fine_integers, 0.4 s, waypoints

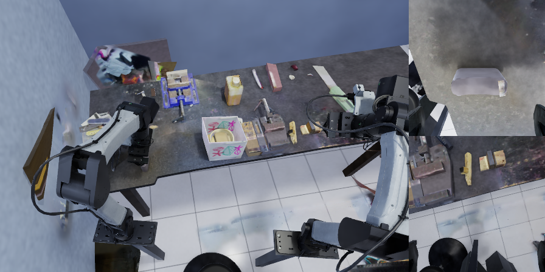R 275 -350 311, 48 3 -88, 0 -100 -3, 98. L 259 284 102, -2 17 -98, 100 5 -2, 88. Camera -142 26 927, 51 3 -86, 7 -100 0
27464,-35039,31112,-30163,142,-7683,9803,25948,28419,10243,-20685,-21713,-1659,8785

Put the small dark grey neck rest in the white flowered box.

27487,-35035,31116,-30160,139,-7693,9820,25809,28643,4763,-20798,-21649,-1682,8813
